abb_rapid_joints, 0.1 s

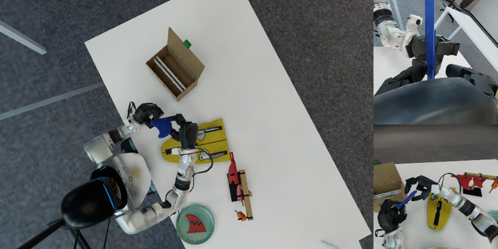R joints -45 -13 45 10 8 -5 10, 254 135 191, -59 74 -31, 51 64 58, 29, tips -23 63 122, -24 106 122, -53 48 55. L joints 27 9 -2 -14 -18 -43 9, 213 155 190, 34 -75 57, 50 65 56, 11, tips 22 73 119, 27 101 117, 58 47 55. Camera 298 64 1049, 2 4 -100, 92 -40 0
T_ROB_R: MoveAbsJ [-45.0,-12.8,44.5,9.8,8.1,-4.7,10.5], vmax, fine, tool0;
T_ROB_R: g_MoveTo 28.7;
T_ROB_R: Set_thumb [-23.2,63.3,121.8];
T_ROB_R: Set_index [-23.6,106.4,122.5];
T_ROB_R: Set_middle [-53.4,47.6,54.9];
T_ROB_L: MoveAbsJ [27.0,9.4,-2.4,-14.1,-17.7,-42.9,8.9], vmax, fine, tool0;
T_ROB_L: g_MoveTo 10.5;
T_ROB_L: Set_thumb [21.8,72.8,119.0];
T_ROB_L: Set_index [26.6,100.8,116.6];
T_ROB_L: Set_middle [58.0,47.0,55.4];

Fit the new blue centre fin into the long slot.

T_ROB_R: MoveAbsJ [-44.1,-12.7,45.0,9.8,7.9,-4.6,10.4], vmax, fine, tool0;
T_ROB_R: g_MoveTo 0.0;
T_ROB_R: Set_thumb [-20.6,74.5,119.1];
T_ROB_R: Set_index [-20.5,96.0,119.6];
T_ROB_R: Set_middle [-53.4,47.6,54.8];
T_ROB_L: MoveAbsJ [27.1,9.7,-2.7,-14.3,-17.7,-43.1,9.1], vmax, fine, tool0;
T_ROB_L: g_MoveTo 0.0;
T_ROB_L: Set_thumb [21.8,72.7,119.0];
T_ROB_L: Set_index [26.7,101.0,116.6];
T_ROB_L: Set_middle [58.0,47.0,55.3];
